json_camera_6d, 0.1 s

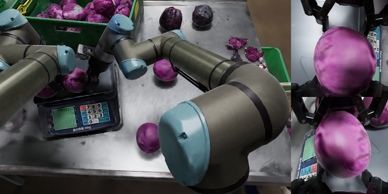R -232 -59 897, -53 51 68, -8 -83 56, 70. L -316 -53 881, 20 51 83, 21 81 -55, 75. Camera 859, -3 -56 -83
{"right": {"position": [-0.232, -0.059, 0.897], "rotation": [-0.846, -0.235, -0.479, -0.084, -0.827, 0.556], "gripper": 0.070}, "left": {"position": [-0.316, -0.053, 0.881], "rotation": [0.956, -0.290, -0.053, 0.215, 0.809, -0.548], "gripper": 0.075}}

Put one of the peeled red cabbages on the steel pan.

{"right": {"position": [-0.226, -0.061, 0.898], "rotation": [-0.845, -0.234, -0.480, -0.086, -0.827, 0.555], "gripper": 0.070}, "left": {"position": [-0.320, -0.052, 0.880], "rotation": [0.956, -0.289, -0.054, 0.213, 0.807, -0.550], "gripper": 0.074}}
